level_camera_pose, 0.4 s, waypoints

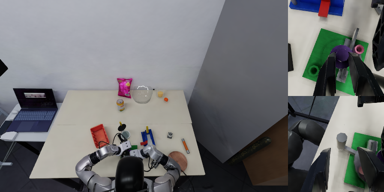R -70 1000 290, -72 64 -27, -33 3 94, 39. L -88 1004 358, 60 76 23, 37 -1 -93, 17. Camera 1089, 1 76 65, 100 -2 0
R483750322428564473467503594039 L478751339560576523537499407017

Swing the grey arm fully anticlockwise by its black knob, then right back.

R483750322428564472467503594040 L477755339559578523537499407000
